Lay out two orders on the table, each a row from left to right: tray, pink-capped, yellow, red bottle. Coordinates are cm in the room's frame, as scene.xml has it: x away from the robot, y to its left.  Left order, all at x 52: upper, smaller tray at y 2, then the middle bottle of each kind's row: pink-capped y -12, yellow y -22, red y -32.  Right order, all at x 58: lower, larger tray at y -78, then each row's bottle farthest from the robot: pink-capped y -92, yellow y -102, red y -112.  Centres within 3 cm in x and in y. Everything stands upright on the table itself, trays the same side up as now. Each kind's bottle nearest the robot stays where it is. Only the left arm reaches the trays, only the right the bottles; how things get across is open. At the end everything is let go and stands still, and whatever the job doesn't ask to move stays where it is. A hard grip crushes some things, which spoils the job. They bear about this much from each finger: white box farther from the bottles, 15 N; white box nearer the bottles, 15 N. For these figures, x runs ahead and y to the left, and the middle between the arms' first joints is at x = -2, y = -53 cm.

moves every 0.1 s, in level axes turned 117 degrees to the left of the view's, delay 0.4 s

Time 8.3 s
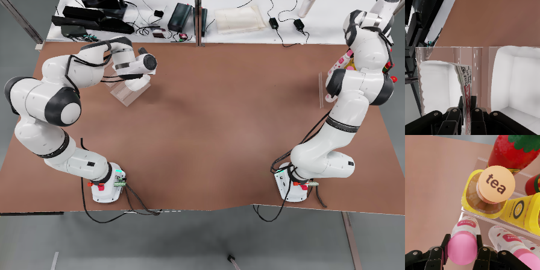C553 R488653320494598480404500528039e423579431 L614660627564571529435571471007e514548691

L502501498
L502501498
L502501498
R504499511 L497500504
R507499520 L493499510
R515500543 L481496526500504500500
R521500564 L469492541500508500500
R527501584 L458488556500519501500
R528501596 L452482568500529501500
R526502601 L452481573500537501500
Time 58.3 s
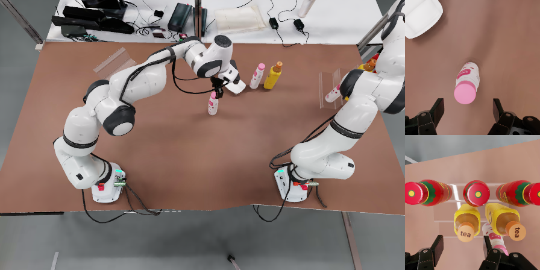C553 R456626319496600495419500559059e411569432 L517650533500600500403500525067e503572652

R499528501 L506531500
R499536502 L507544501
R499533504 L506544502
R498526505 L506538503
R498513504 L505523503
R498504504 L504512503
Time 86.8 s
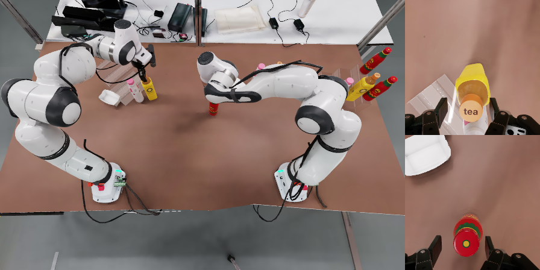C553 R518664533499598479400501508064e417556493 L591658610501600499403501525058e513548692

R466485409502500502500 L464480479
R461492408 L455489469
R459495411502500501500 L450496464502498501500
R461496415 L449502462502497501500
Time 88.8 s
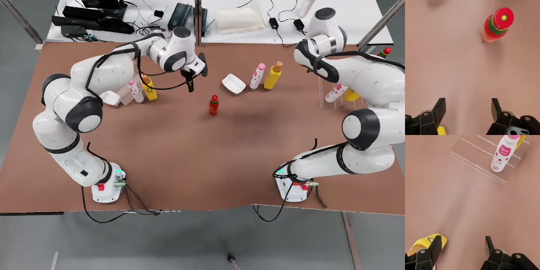C553 R487633406496595468400499509064e382545473 L538650557497600497404498527063e508556672

R488497407497498501500 L472510462503498495500
R489497407497499500500 L477510468503498495500
R491498408 L482508473503497495500
R492499408499499499500 L488507480503497495500
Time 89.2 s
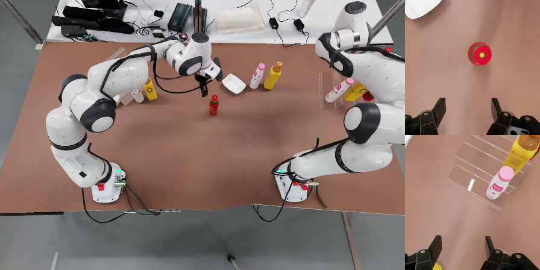C553 R479627379497594465400500509064e384545469 L525652545496600498404496527063e507562663

R492499407 L493506485503497495500
R491501405 L499505492503497495500
R491502403500499499500 L502504496502498495500
R490504401499499499500 L504504500502498494500
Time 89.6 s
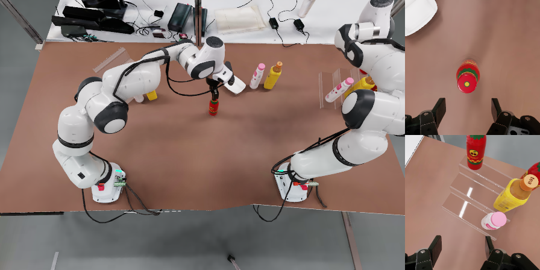C553 R473623355496592462400499508064e391547464 L517654536495600498404496527063e506568656

R490507400 L504503502502498494500
R491509408 L503503502502498495500
R491511415 L502504502502498495500
R496511433 L501503502502498496500
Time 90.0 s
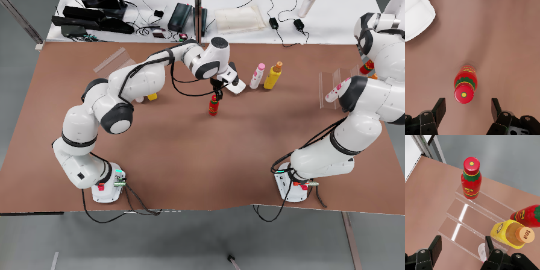C553 R467620325496591459400499508064e403555451 L516654533495600498404496527063e505571653

R500511447 L501503501502498497500
R504511467502499497500 L501502500
R505510481502499496500
R505509490502499496500
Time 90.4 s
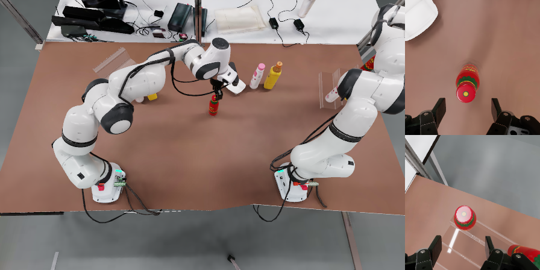C553 R461619301494591458400497508064e412566437 L516654533499600499403499526063e505572652

R503508495503499496500
R501508496503499495500
R500510496503499495500
R499510495502499496500
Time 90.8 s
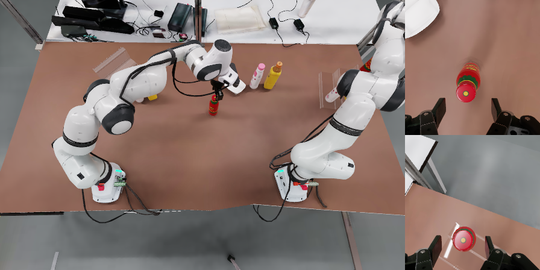C553 R462620294493590457400496509064e414574429 L516655533500600500403500524063e505572652

R499508495
R501504496
R503500497
R504498499
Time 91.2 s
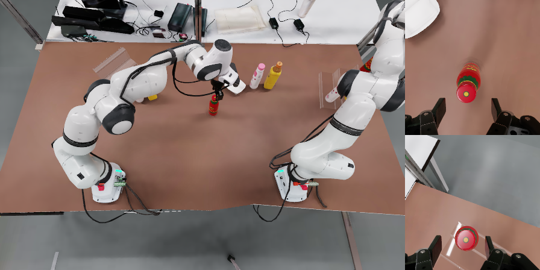C553 R462621293496591460400499508064e414574428 L516655533500600500403500524063e505573652

R503498499
hold
hold
hold
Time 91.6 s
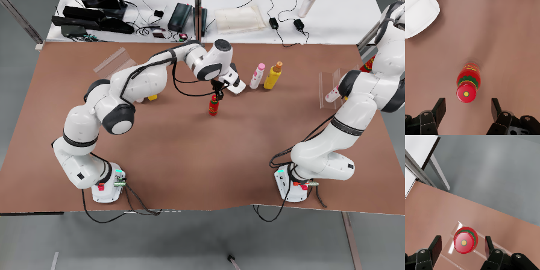C553 R462622293497592460400500508064e413575427 L516655533500600500403500524063e505573652

hold
R499508501 L502508500
R498515502 L503516499
R498528502 L504531499
R497538504 L503543497
R497536506 L502542497
R498530507 L501536498
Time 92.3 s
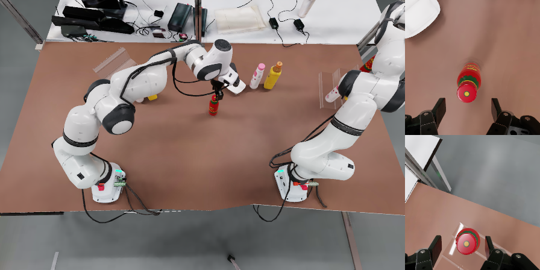C553 R463623292498591459400501507064e414575427 L517656533500600501403500524063e505573651

R498517508 L501522499
R498508508 L501510500
R498503508 L501503501
R498502508
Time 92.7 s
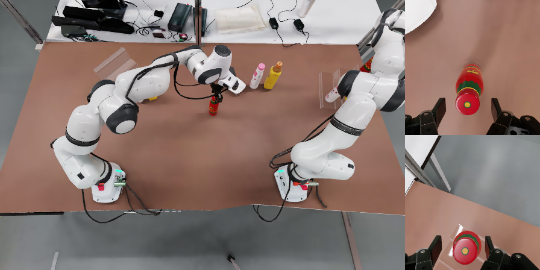C553 R462633291498591459400500507064e414576427 L517667533500600502403499524063e506576649

R498502508
R498502508 L501501501
R498502508501501500460 L501501503499501500460
R497500507501501500460 L500501504499501500460
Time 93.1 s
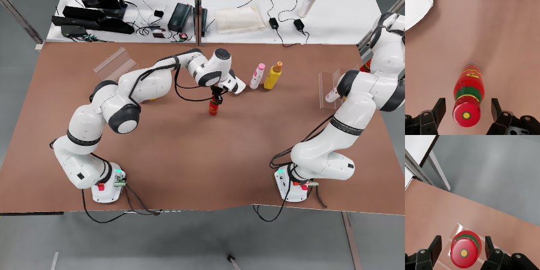C553 R462634291498591459400500507064e415576427 L517670532499600502403499524063e506577648

R497498506500501500460 L500498504499501500460
R497496503500501500460 L499496504500501500460
R497491502500501501464 L499490503500501500463
R498485500500501501464 L499484501500501500463
